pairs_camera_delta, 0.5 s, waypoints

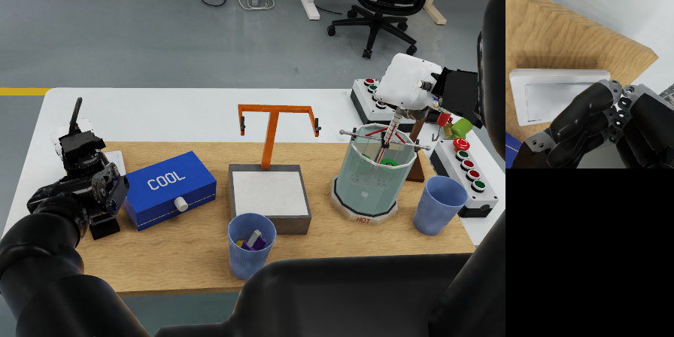R 260 -101 813, 6 48 88, -73 -58 37, 13, tips -46 130 177, -52 169 195, -54 128 145, -73 134 134, -93 140 125. L -321 -37 967, 23 19 96, -55 -79 29, 0, tips 35 119 188, 36 156 198, 41 122 149, 63 127 142, 84 130 134. Camera 742, 10 -71 -70

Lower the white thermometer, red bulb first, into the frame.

R: position x=-1 y=+6 z=+4 rotation rx=-0.1 ry=-0.1 rz=-0.1 grip=-13 thumb thumb_x=+0 thumb_y=+0 thumb_z=+0 index index_x=+0 index_y=+0 index_z=+0 | L: position x=+0 y=+0 z=+0 thumb thumb_x=+0 thumb_y=+0 thumb_z=+0 index index_x=+0 index_y=+0 index_z=+0 middle middle_x=+0 middle_y=+0 middle_z=+0
